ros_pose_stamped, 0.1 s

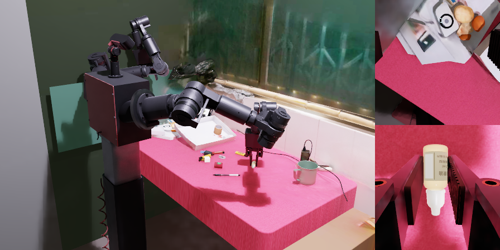R 569 -271 21, 25 19 -95, 61 -79 0, 21. L 377 467 358, 30 3 -95, 62 -76 17, 86. Camera -724 -1443 861, 55 76 -34, 81 -59 0
right_pose: {position: {x: 0.5691, y: -0.2713, z: 0.0210}, orientation: {x: -0.935, y: -0.318, z: -0.150, w: 0.053}}
right_gripper: {position: 0.0210}
left_pose: {position: {x: 0.3768, y: 0.4669, z: 0.3583}, orientation: {x: 0.928, y: 0.341, z: 0.147, w: 0.036}}
left_gripper: {position: 0.0856}

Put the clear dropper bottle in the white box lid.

right_pose: {position: {x: 0.5691, y: -0.2713, z: 0.0210}, orientation: {x: -0.934, y: -0.319, z: -0.150, w: 0.053}}
right_gripper: {position: 0.0155}
left_pose: {position: {x: 0.3768, y: 0.4697, z: 0.3583}, orientation: {x: 0.928, y: 0.341, z: 0.147, w: 0.036}}
